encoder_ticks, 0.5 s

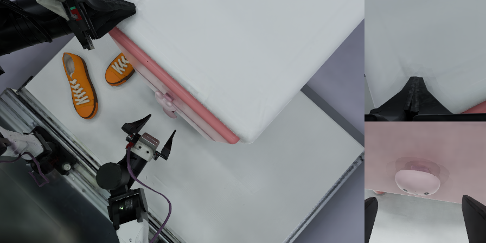R joints 61 100 68 17 50 11, 345 51 226, 97 17 -18, 17 -98 1, 80. L joints -9 101 137 -44 14 4, 457 192 508, 90 -40 -15, -41 -91 -2, 0. Camera 364 -12 870, 4 4 -100, 68 -74 0
2738,3180,2818,2245,2613,2169,80,1941,3196,3603,1546,2212,2091,0

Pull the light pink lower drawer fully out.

2736,3287,2851,2255,2665,2224,81,1944,3206,3588,1512,2216,2089,0
